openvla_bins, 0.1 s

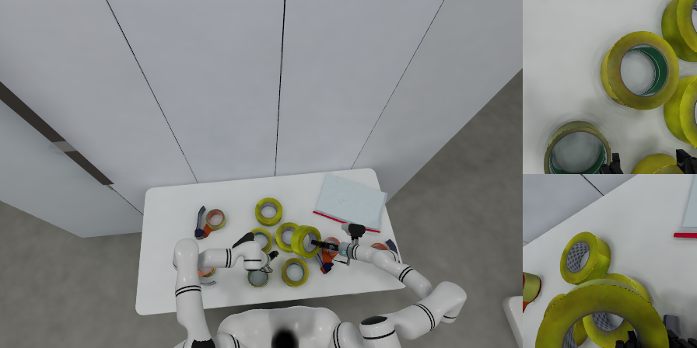R 242 297 1278, -56 3 83, 81 22 54, 29. L 31 366 1250, 18 31 93, 76 -65 7, 61. Camera 1397, -2 -45 -90

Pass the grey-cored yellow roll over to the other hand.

127 128 128 128 128 128 0 135 119 123 146 148 139 255
